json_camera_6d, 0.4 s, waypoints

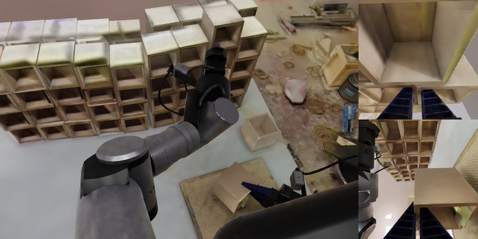R 182 181 728, -83 -45 34, -1 61 79, 7. L 107 -214 771, 8 -81 59, 4 -58 -81, 14. Camera 806, 4 -59 -81
{"right": {"position": [0.182, 0.181, 0.728], "rotation": [0.560, -0.654, 0.509, -0.006, 0.611, 0.792], "gripper": 0.007}, "left": {"position": [0.107, -0.214, 0.771], "rotation": [-0.996, -0.085, 0.014, 0.038, -0.585, -0.810], "gripper": 0.014}}

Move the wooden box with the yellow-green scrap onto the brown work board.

{"right": {"position": [0.181, 0.188, 0.739], "rotation": [0.558, -0.655, 0.510, -0.006, 0.611, 0.792], "gripper": 0.000}, "left": {"position": [0.107, -0.214, 0.771], "rotation": [-0.996, -0.083, 0.014, 0.037, -0.585, -0.810], "gripper": 0.000}}
